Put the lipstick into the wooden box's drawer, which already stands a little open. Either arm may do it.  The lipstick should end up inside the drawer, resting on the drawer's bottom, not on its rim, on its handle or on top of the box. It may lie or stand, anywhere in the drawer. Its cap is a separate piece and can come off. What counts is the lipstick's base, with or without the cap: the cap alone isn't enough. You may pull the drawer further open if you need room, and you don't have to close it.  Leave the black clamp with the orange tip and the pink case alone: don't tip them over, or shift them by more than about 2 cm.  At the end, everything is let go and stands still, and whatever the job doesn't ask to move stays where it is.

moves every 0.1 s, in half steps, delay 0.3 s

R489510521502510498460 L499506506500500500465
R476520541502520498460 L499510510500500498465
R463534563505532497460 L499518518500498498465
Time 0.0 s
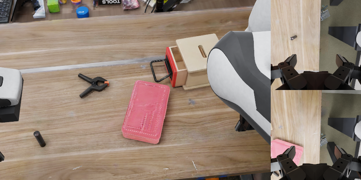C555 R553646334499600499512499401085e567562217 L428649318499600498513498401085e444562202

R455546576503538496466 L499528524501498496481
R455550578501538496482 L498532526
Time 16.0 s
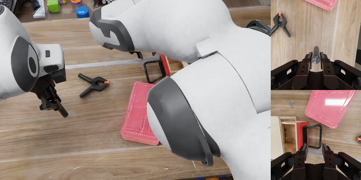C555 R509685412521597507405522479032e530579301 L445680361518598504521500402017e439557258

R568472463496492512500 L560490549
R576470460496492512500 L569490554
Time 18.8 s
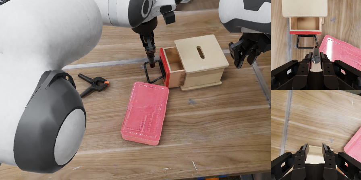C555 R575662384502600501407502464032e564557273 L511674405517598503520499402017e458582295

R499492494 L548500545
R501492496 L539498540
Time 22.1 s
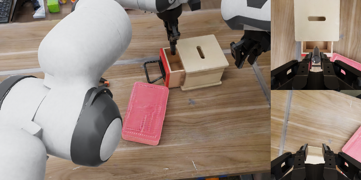C555 R575662384500600500407500463032e565556272 L528674418517598503520500402017e467606307

L527568510499500518490
L528576514504500515490
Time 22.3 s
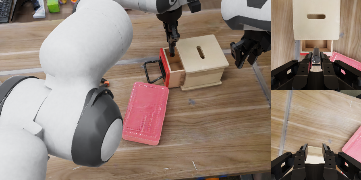C555 R575662384500600500407500463032e565556272 L528677417514599502521499402017e468608307

L522572513505502511490
L513558508507502507490
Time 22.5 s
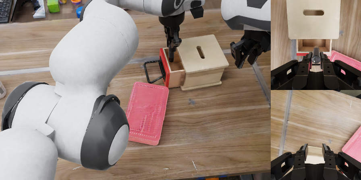C555 R575662384500600500407500463032e565556272 L528682416509600499521497402017e471615308

L507530507505502505490
L507508507506502503490
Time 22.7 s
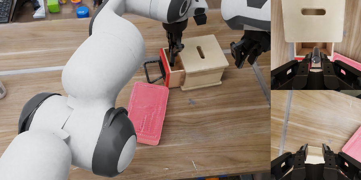C555 R575662384500600500407500463032e565556272 L530688417506600499521498402017e473624309

L507492507506500503490
L507488505506502503490
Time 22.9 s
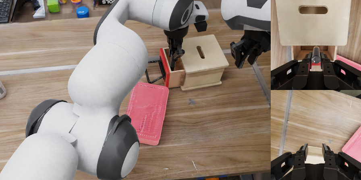C555 R575662384500600500407500463032e565556272 L531693417504600499521498402017e474630310

L508492503
L506496501
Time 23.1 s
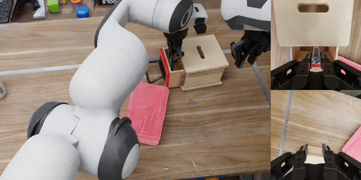C555 R575662384500600500407500463032e565556272 L531695417504600500521499402017e475631310

L506498501
L506500501
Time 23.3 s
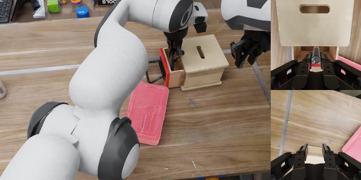C555 R575662384500600500407500463032e565556272 L531694417504600500521499402017e475631310

hold
hold
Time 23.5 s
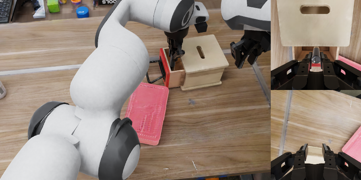C555 R575662384500600500407500463032e565556272 L531693418503600501521501402017e475631309

hold
hold
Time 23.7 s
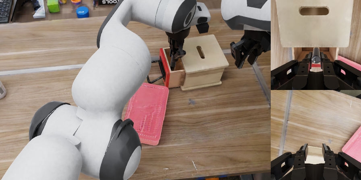C555 R575662384500600500407500463032e565556272 L532693417502600502520501402017e475631309

hold
hold
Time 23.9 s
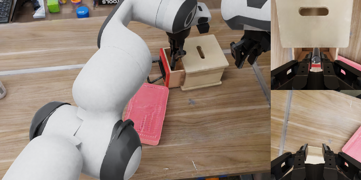C555 R575662384500600500407500463032e565556272 L532693417502600502520502402017e476631309

hold
hold
hold
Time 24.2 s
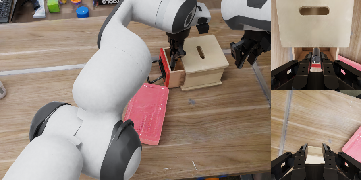C555 R575662384500600500407500463032e565556272 L532693418502600502520502402017e476632309

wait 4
L505512497
L505524497499500496490
L505534495
L505538495501500494490e490434497
L502536488e490430497
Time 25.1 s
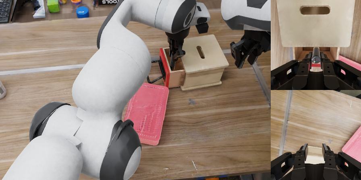C555 R575662384500600500407500463032e565556272 L531694418502600502521502402017e475632309

L497524479
L493508477494500499490
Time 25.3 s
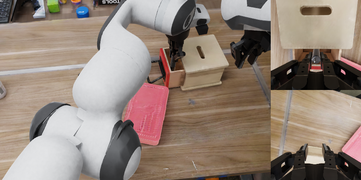C555 R575662384500600500407500463032e565556272 L532696419504600504521503402017e475632309

L495500479
L497502479
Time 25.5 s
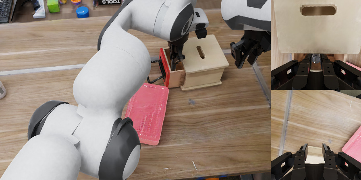C555 R575662384500600500407500463032e565556272 L533701420505600505521504402017e475630309

L499508482496500497490
L499510482
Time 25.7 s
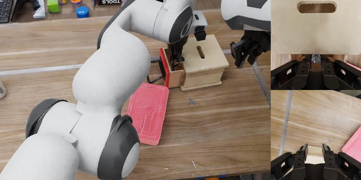C555 R575662384500600500407500463032e565556272 L532702419505600504521503402017e475628309

L499508482
L499508482
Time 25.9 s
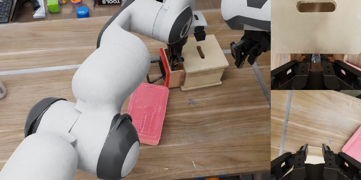C555 R575662384500600500407500463032e565556272 L532702419505600504521503402017e474627309

L499508482
L499508482
